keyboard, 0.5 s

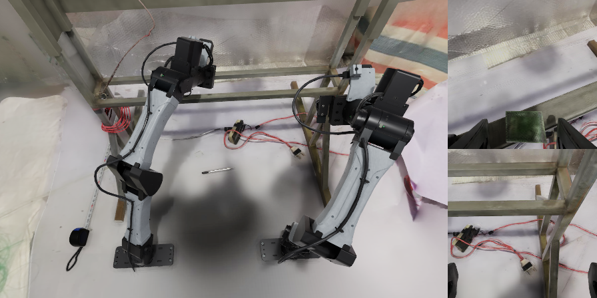R 287 488 436, -3 57 82, 100 0 4, 98. L -69 553 634, 23 56 79, 96 1 -29, 50. Camera 927, -1 85 52, 100 2 0

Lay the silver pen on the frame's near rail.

L> a8 r17 s66 k1 e6 j1 x1
